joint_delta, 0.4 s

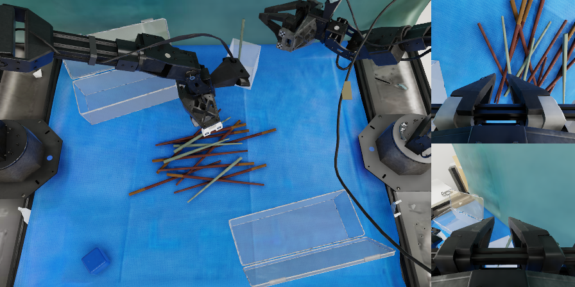R joints -43 -8 55 -13 -42 20, 267 -133 227, 55 83 -10, 81 -56 -19, 18. L joints 11 23 6 -3 57 -13, 80 25 67, -3 -8 -100, -90 -43 6, 18. Camera -316 4 798, 42 -2 -91, -2 -100 1

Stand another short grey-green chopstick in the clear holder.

R573356573615772298501 L498654261540607408499
